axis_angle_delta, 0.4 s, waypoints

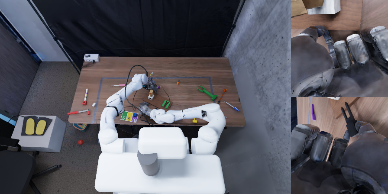R 437 65 34, 64 -27 -72, -43 -90 -5, 17, tips -48 -153 236, -46 -178 237, -25 -147 137, -3 -149 133, 15 -155 126. L 588 -29 19, -58 -19 -79, 80 6 -60, 0, tips -61 164 219, -65 169 222, -35 153 129, -16 156 127, 5 164 120. Camera -160 41 1321, 48 2 -88, -1 -100 -2

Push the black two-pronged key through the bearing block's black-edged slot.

right position: 0.0 0.0 0.1; rotation: 0.22 0.68 0.70 0.1; gripper: 0.0; thumb: 0.0 0.0 0.0; index: 0.0 0.0 0.0
left position: -1.2 1.3 -0.2; rotation: 0.30 0.75 0.59 0.8; index: 0.0 0.0 0.0; ring: 0.0 0.0 0.0
